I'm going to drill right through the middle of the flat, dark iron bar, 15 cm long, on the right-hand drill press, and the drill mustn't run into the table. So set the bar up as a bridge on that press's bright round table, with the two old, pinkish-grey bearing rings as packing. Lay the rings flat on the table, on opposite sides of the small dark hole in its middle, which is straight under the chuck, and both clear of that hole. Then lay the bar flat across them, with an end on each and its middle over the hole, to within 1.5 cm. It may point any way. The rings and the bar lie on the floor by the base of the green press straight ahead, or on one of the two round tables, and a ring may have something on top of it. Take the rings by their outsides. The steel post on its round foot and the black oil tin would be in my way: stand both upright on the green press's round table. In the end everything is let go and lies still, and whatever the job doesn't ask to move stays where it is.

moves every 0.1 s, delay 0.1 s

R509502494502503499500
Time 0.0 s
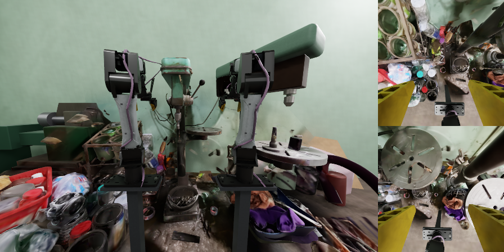C506 R563494425498589545600501503094 L431493424498589546600501503094

R517504488505505499500
R525505483508508499500
R527501483511508498500
R527500487513507498500
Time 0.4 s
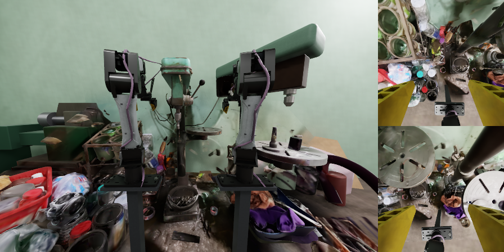C506 R569497420502589546600501494094 L431493424498589546600501503094

R526502489513506498500
R526505491513505498500
R526506492513505497500
R525506492513504497492
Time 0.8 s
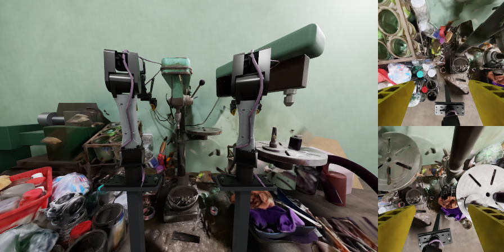C506 R579501413509584553598501482094 L431493424498589546600501503094

R525505492513504496492
R525506492513504496490
R524506492513503495494
R523507491513503495491
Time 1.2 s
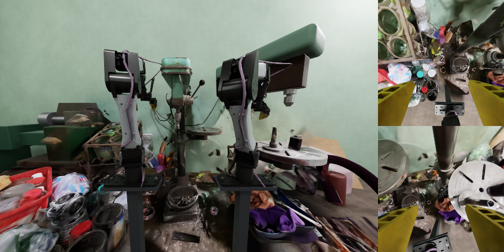C506 R588506407516579559596502472083 L431493424498589546600501503094

R523507490513502494494
R522507489512502494491
R521507489512502493494
R520507489512501493491
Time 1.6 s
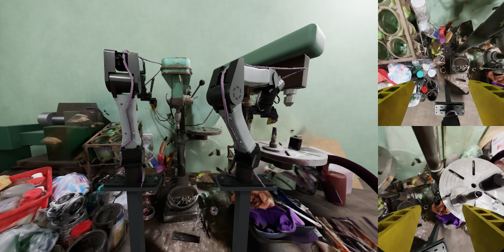C506 R596511401523574563593503462072 L431493424498589546600501503094

R520508488512501492493
R521508488511501492500
R520509489511500492500
R513502496508498492500
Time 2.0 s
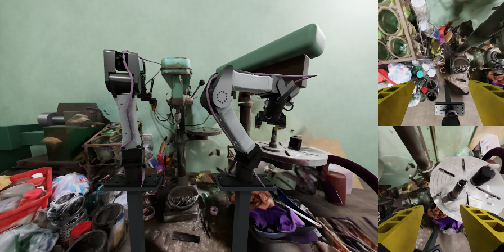C506 R603518394531568566589504455064 L431493424498589546600501503094

R512502498508498492500
R512501499507498493500
R512504497507499494500
R511502498506499494500
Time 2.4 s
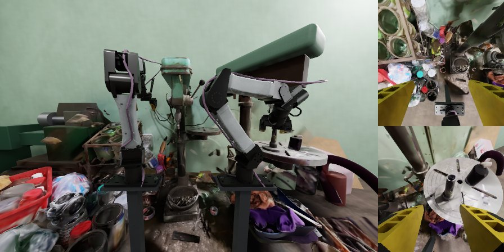C506 R607521391535563569588503453064 L431493424498589546600501503094

R509501502505498494500
R508501505504498496500
R508502505504498496500
R507502505504499497500
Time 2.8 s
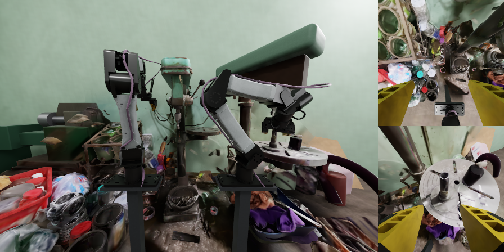C506 R609523390538560570588501452064 L431493424498589546600501503094

R507503505504499497500
R507502505504500497500
R506500504504500498500
R504498504503499498500
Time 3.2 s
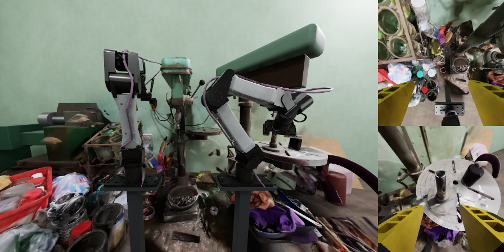C506 R611526391539559571587501451064 L431493424498589546600501503094

R502496503503499499500
R501496504503499499500
R500496503503499499500
R500496504503499499500
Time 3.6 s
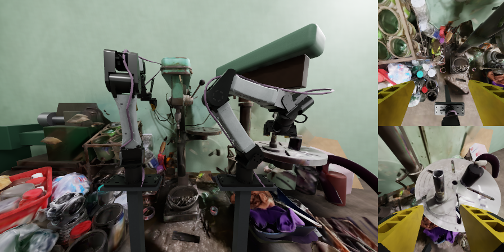C506 R612526391539559571587501451064 L431493424498589546600501503094

R499497503
R499498502
hold
hold
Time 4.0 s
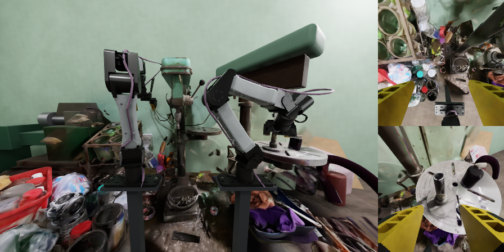C506 R612525391539557572587501452064 L431493424498589546600501503094

hold
hold
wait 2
R502502506
R504504511
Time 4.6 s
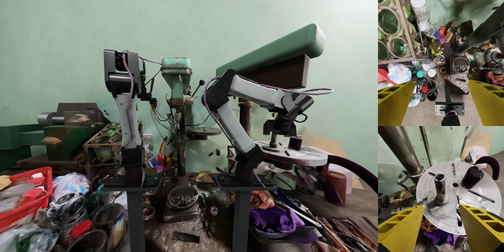C506 R612525392539556573588501452064 L431493424498589546600501503094

R508509516
R512513516
R514513512498503499500
R515510509498503498500
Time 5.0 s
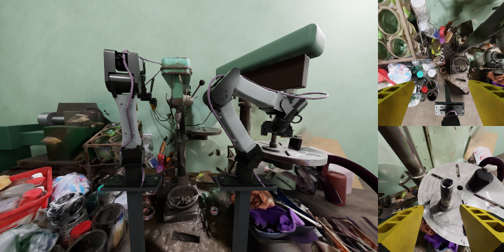C506 R612528397536556574589503454064 L431493424498589546600501503094

R515508507498504498500
R513504507499503497500
R511505506499503498500
R509504503499503498500
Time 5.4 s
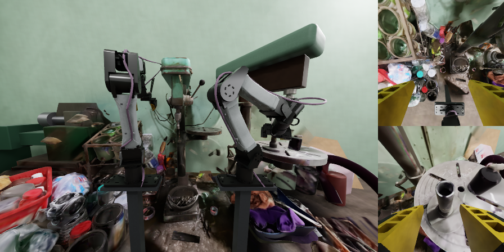C506 R615531400537557574589503454064 L431493424498589546600501503094

R509504503498503498500
R509505504498502498500
R509506505
R507506503
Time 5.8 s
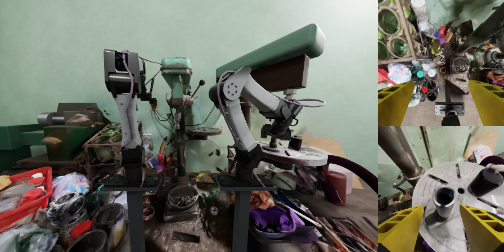C506 R616532402537556574588502453064 L431493424498589546600501503094

R506503501
R505501500
R505501500
R504502500
